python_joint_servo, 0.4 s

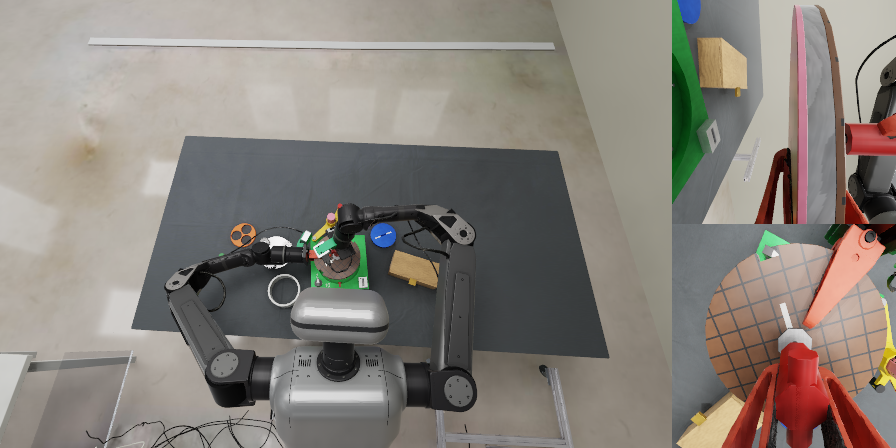R joints 48 169 -73 9 -81 -24, 370 9 249, -8 15 -99, 87 50 1, 22. L joints -7 136 -74 -89 29 34, 364 48 182, -1 -100 0, 0 0 100, 12. Camera 78 5 1225, 37 1 -93, 3 -100 0
right.servo_j([0.832, 2.942, -1.273, 0.165, -1.412, -0.416])
right.gripper.move(0.022)
left.servo_j([-0.130, 2.382, -1.291, -1.553, 0.513, 0.591])
left.gripper.move(0.012)

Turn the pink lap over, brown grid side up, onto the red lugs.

right.servo_j([0.838, 2.922, -1.211, 0.105, -1.389, -0.096])
right.gripper.move(0.001)
left.gripper.move(0.000)
